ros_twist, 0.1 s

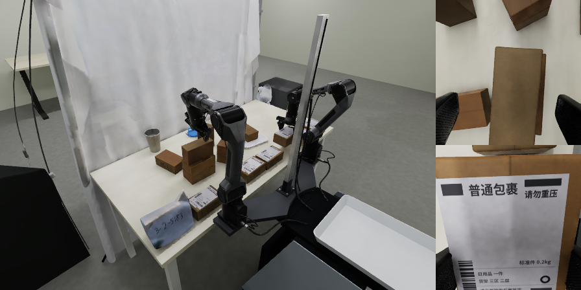R 146 -314 117, 1 1 -100, -100 1 -1, 78. L 323 176 248, 18 -29 -94, -98 4 -20, 88. Camera -414 759 815, 60 -57 -56, -69 -73 0

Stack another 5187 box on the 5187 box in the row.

right_twist: {linear: {x: 0.000, y: 0.000, z: 0.000}, angular: {x: 0.00, y: 0.00, z: 0.00}}
right_gripper: {position: 0.067}
left_twist: {linear: {x: 0.000, y: 0.000, z: 0.000}, angular: {x: 0.00, y: 0.00, z: 0.00}}
left_gripper: {position: 0.088}
